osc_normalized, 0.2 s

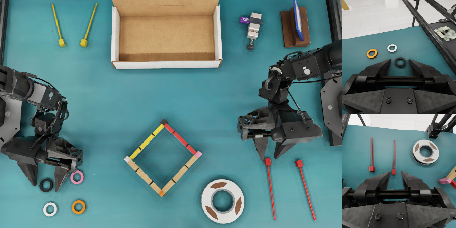R -111 -221 49, -73 -3 -68, -6 100 3, 29. L -166 302 14, -84 21 -50, 25 97 0, 50. Camera -166 4 766, 21 0 -98, -2 -100 0

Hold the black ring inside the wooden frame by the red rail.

[-0.001, 0.001, -0.003, 0.005, -0.003, -0.001, 0.07, 0.000, 0.000, 0.000, 0.000, 0.000, 0.000, -0.57]
